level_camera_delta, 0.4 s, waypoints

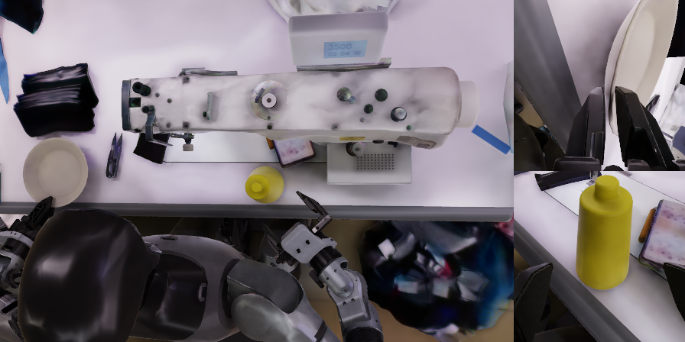R -66 766 -78, -63 43 65, 72 0 70, 81. L -578 825 -71, 19 63 75, 13 -77 62, 8. Camera 863, -15 99 0, 99 15 0

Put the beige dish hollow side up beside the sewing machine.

R500501499500500500501 L500490501502499499492
